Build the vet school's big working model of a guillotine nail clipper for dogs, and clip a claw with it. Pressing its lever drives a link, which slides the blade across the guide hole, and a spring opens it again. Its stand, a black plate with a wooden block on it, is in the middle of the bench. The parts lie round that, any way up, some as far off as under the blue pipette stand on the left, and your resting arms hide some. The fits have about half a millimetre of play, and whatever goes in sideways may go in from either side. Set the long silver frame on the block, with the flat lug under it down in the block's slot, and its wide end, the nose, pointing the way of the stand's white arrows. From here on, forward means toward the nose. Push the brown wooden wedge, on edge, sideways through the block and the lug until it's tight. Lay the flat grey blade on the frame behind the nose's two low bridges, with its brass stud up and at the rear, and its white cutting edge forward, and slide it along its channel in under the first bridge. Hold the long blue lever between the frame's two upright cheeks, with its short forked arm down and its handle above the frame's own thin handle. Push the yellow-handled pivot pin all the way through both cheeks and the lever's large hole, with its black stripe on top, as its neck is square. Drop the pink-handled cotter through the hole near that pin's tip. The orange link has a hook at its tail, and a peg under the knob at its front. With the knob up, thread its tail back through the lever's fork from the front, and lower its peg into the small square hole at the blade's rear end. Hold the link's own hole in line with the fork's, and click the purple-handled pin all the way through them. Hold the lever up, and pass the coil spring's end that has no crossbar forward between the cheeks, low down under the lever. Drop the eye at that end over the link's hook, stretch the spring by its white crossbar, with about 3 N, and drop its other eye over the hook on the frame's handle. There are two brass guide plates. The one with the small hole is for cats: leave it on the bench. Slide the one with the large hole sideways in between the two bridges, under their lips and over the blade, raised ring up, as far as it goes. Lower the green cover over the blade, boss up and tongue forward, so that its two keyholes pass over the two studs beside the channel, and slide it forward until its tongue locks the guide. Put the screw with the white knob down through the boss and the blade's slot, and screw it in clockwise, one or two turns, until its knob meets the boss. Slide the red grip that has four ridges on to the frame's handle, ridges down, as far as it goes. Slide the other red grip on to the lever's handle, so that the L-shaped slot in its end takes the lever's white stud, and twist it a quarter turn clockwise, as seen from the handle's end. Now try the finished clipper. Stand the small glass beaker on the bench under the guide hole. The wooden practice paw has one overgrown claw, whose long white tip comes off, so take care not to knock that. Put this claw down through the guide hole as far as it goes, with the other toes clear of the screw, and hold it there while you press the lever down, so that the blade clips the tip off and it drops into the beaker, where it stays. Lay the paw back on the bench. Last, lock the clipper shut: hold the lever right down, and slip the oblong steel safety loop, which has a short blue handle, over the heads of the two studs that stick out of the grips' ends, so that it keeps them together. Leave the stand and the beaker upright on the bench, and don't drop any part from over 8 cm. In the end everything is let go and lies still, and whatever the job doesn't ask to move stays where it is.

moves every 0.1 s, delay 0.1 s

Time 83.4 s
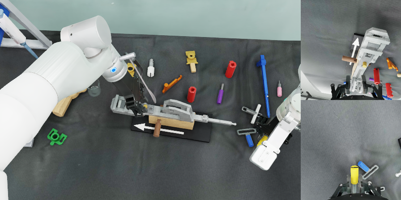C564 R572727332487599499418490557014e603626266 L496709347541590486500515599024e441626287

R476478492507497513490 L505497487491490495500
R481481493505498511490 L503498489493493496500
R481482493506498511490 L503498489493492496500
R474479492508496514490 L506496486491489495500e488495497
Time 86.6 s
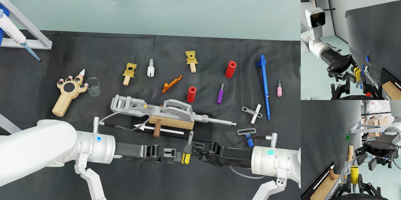C564 R519699314409535524466406510014e624639243 L514695310592540501460591513024e399632264

L500503499
L499503499
L499503499
L499503499
L499502500
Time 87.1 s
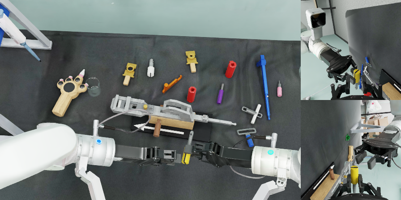C564 R519699314409535524466406510014e624639243 L514696309592540502460591512024e399633264

L500502500
hold
hold
hold
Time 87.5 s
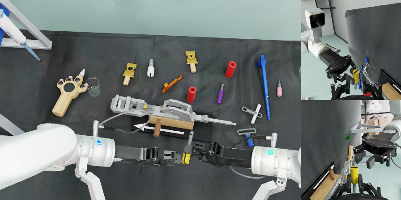C564 R519699314409535524466406510014e624639243 L514696309592540502460591511024e399633264

hold
L505503501499500499500
L509506502
L510505501498500498500
L508503501
L507503501
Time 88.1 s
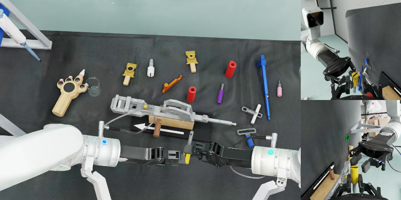C564 R519699314409535524466406510015e624639243 L517698310592539501461592509024e402634266

L508502500
L506501500
L505501500
L506501501
